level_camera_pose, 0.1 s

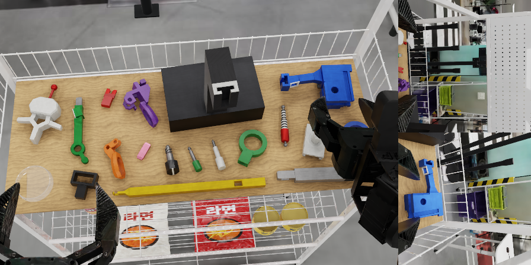R 240 682 383, 1 48 88, 100 4 -3, 59. L -176 550 206, -2 7 100, 100 3 2, 94. Camera 774, 0 90 43, 100 0 0
R560670346501548588600504497059 L456638301498507600600503502094

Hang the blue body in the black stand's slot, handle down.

R561674349498546589600503501058
